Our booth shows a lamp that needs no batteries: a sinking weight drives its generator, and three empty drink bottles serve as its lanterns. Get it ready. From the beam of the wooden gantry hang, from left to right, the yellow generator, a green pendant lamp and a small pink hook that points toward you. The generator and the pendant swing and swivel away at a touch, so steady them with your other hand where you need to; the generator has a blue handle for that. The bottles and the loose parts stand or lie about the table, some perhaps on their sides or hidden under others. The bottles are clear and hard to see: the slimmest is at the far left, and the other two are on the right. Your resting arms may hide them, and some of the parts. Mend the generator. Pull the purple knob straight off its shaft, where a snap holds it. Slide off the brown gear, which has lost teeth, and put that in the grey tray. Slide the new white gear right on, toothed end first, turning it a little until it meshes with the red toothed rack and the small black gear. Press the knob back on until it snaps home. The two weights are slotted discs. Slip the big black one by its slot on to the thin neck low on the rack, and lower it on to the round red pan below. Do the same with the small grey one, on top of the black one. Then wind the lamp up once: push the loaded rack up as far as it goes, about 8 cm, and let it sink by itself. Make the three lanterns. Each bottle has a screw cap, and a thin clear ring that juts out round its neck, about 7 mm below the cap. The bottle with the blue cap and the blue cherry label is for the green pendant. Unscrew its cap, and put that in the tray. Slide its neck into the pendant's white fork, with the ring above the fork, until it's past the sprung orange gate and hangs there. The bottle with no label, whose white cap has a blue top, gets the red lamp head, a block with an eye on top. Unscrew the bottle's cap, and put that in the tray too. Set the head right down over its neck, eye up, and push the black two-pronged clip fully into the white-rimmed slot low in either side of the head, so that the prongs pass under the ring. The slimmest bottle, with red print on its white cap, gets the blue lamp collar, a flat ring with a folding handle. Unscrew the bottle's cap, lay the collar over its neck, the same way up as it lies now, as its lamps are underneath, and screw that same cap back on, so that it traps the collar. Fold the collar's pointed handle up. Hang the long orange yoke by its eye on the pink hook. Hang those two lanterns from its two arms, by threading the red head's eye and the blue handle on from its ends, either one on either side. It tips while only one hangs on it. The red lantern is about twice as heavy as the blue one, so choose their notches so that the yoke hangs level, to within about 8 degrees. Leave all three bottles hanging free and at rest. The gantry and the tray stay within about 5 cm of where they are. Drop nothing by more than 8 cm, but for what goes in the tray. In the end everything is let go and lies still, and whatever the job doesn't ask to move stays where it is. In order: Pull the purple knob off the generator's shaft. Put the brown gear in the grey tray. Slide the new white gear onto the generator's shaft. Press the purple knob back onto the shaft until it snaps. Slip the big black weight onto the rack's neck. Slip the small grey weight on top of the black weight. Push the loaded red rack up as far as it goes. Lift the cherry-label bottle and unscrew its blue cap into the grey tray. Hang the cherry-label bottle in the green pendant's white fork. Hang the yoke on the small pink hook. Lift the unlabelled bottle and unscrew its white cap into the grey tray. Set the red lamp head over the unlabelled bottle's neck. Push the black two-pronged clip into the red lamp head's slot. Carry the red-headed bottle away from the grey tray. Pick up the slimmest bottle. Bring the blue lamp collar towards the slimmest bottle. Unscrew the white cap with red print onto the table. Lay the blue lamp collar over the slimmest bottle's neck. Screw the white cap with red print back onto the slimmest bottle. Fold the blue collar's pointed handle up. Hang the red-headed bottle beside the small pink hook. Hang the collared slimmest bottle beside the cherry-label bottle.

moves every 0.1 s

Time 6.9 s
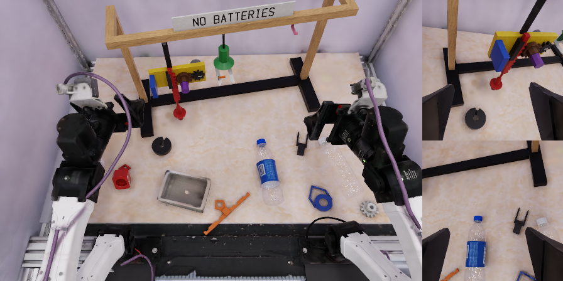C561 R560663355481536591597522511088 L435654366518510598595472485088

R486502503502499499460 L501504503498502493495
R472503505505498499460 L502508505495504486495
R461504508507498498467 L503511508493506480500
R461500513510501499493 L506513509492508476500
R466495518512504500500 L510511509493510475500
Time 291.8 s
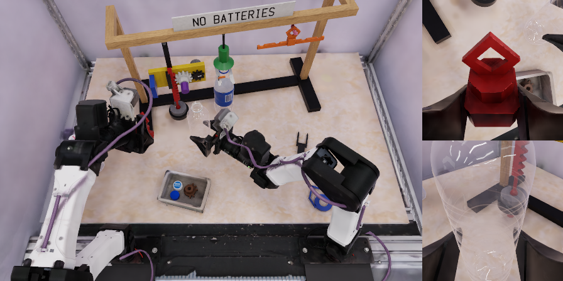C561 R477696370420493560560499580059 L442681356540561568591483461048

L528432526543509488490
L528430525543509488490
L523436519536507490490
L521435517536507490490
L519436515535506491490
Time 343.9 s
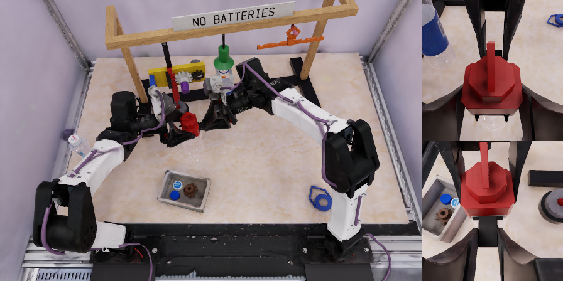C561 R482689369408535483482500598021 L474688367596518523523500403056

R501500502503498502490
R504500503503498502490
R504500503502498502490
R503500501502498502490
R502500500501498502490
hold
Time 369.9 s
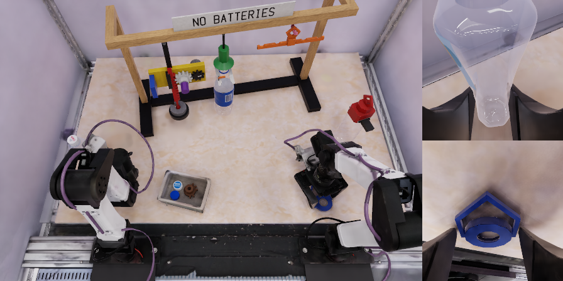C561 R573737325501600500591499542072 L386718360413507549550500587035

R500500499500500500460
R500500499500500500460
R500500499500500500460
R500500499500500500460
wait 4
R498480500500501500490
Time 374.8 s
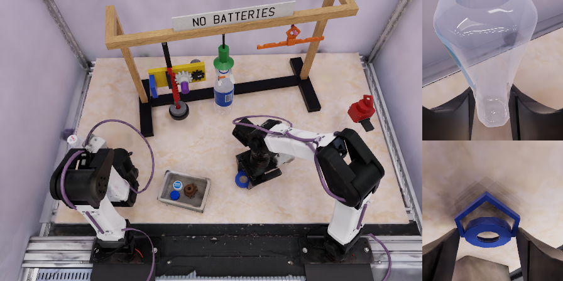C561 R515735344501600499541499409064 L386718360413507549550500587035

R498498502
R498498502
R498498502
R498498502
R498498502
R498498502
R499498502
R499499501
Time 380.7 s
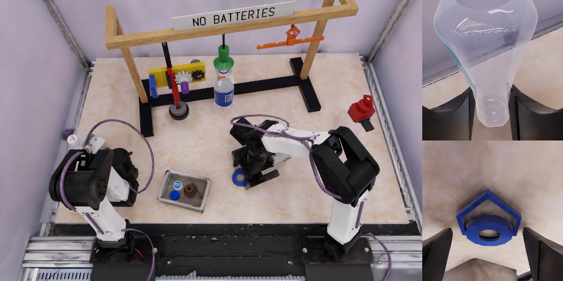C561 R513737347499600502541502409082 L386718359413507549550501587034

R501484499 L508461502500503501490
R500479501 L518464503499507503490
R497474503502500502500 L526478502493509505490
R495469506504500503500 L534486502489512508490
R495471506504500504500 L525492500489508507490
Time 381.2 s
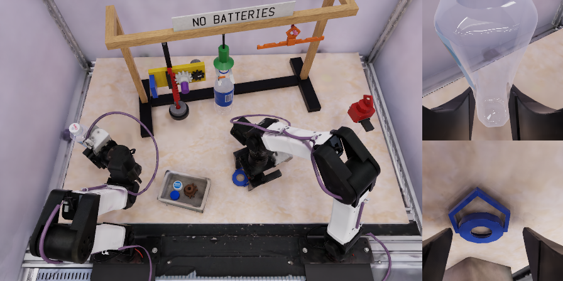C561 R514735345502600498541498409082 L396701362421501561561495579034

R495468507505500504500 L524488500492508508490
R496467506505500504500 L526485500493508509490
R496464507506500504500 L534480503495511510490
R496467507506499505500 L527482502496509508490
R497465507507499505500 L526480502498508508490
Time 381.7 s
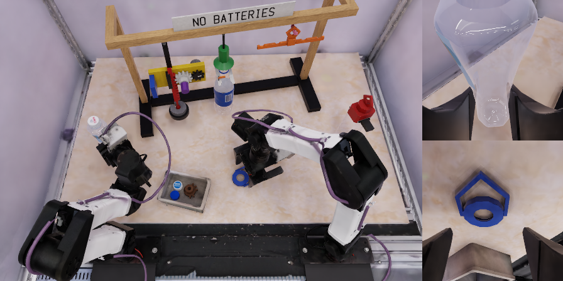C561 R514728345500600500541500409082 L407696362431498572572504569034

R499463507507499506500 L529478503499509508490
R500459508508498506500 L538476505499512509490
R499464509508498506500 L528480505500509507490
R499463509509497506500 L527479504501509507490
R501464509509497506500 L530480504501510508490
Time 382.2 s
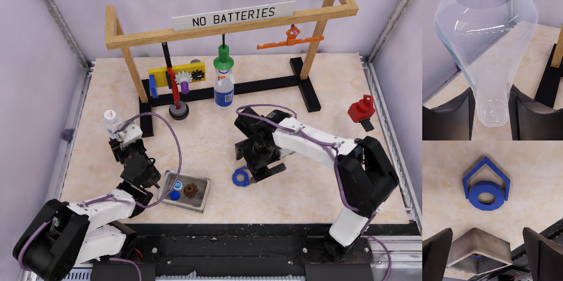C561 R514720345497600505542506409082 L419690363442494581580511559034

R502461510510497506500 L538479505501513508490
R503456512511497507500 L544479507502515509490
R503454512511497507500 L544481508501515510490
R503456511511497507500 L543484508501515510490
R504456510511497507500 L546484509501517510490
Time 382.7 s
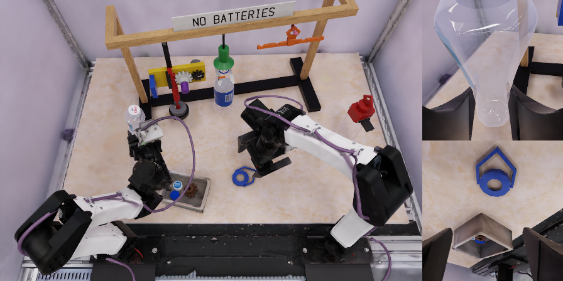C561 R516711346492599511543514411082 L433685364457489590588517545034

R504456509511496507500 L549485509502518510490
R504457510511497507500 L548488510502518510490
R504456510511496507500 L551490510502519511490
R504455510511496507500 L551490510502519511490
R504457509511496507500 L550490509503519510490
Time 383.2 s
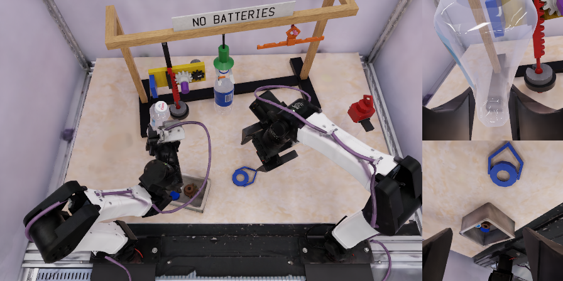C561 R518701348487597518545522413082 L449682367477486596593526526034

R503455508511496507500 L552492509503519510490
R503455507511496508500 L554495508503520510490
R503456507511497507500 L552496508503519510490
R504455507511497508500 L554497507503520510490
R503454506511496508500 L554500507503520510490
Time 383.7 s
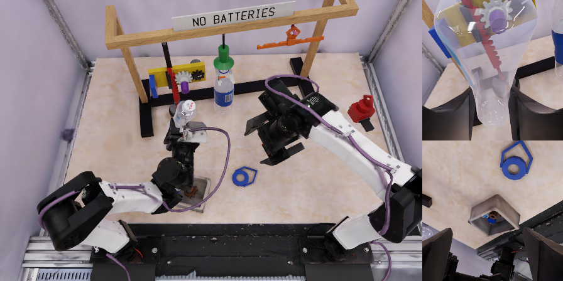C561 R520689349482595526546531417082 L467681369501483599593535506034

R503455506511496508500 L553501506502520510490
R502455506511495509500 L555505506502521510490
R502455505511495509500 L555508506502521510490
R502455505511495509500 L555510506502520510490
R502454504511495509500 L555514505502521511490
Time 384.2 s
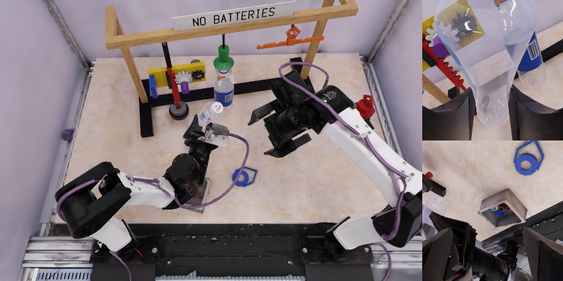C561 R521679351477592533546540421082 L484683371523483596589544486034

R502454503511495509500 L555514504503521511490
R502455503511495508500 L552513503503520510490
R501462502510496507500 L541510502503516507490
R501465502509496507500 L536508501503514506490
R501468501508496507500 L531506500503512505490
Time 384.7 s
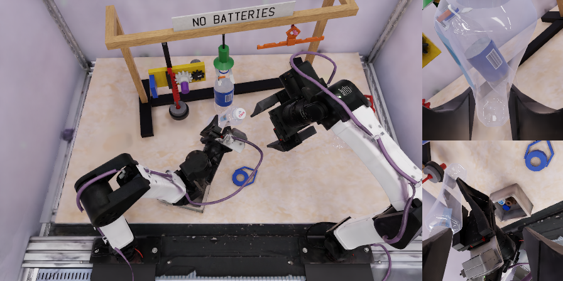C561 R523671352473589537546546424082 L498688373541486590581552471034

R501468502509497507500 L530505501502511505490
R500468502509497507500 L527505501502510504490
R499470501509497507500 L524505500502509504490
R499471502508497506500 L521505500502508503490
R499472502508497506500 L519507500502507504490
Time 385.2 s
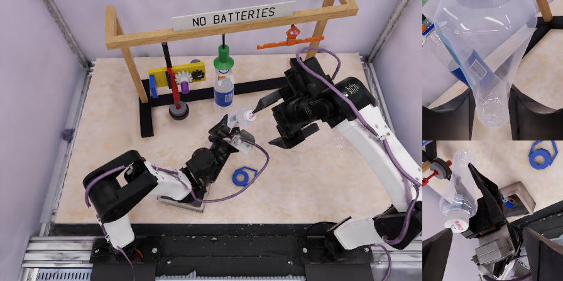C561 R523668352471588539546548425082 L504690373549487586577554465034

R499472502508497506500 L518505500502506503490
R499474502508497506500 L517505501502506503490
R499476502508497506500 L516504501502506503490
R499477502508497506500 L513503500502505503490
R499478502507497506500 L510502500502504502490
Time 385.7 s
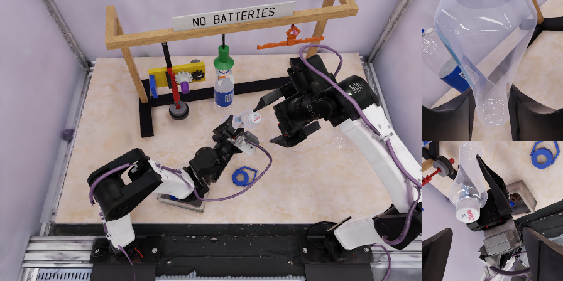C561 R523666352470587539546549426082 L508691373553487584573556461034

R499478502507498506500 L508502501501503502490
R498478502508498505500 L507502501
R498478502508498505500 L507502501
R498479502507498505500 L506501501
R498484502506498504500 L505501501
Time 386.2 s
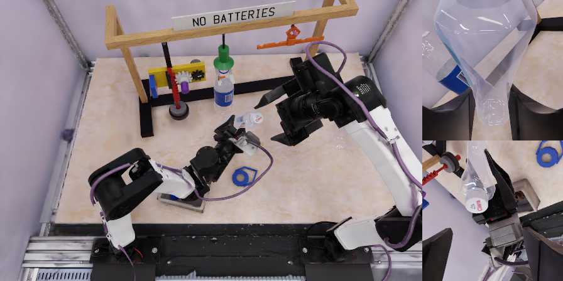C561 R524661352467584543545554429082 L509691373555488583572557460034

R498492503503499503500 L503501501
R497499504
R498502503 L500498500
R499503503 L500497500
R499503502 L499498500
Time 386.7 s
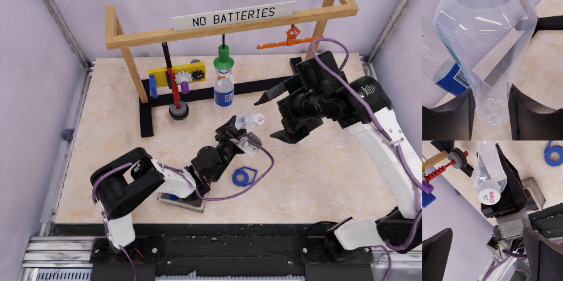C561 R523659353464582545544557431082 L510692373556489582571558460034

R500504502 L499498500
R500504501 L499498500
R499504501 L499498500
R499503501 L499498500
R500503500
hold
